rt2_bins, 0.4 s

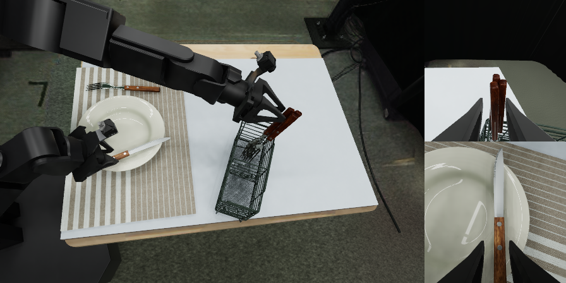R 335 -62 48, 57 7 -82, 12 -99 0, 30. L 699 -141 191, 77 -59 -23, -55 -80 25, 28. Camera 403 -337 650, 26 35 -90, 92 -37 13

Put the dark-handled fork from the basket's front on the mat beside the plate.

0 127 127 129 128 127 128 178 132 126 128 133 140 128 187
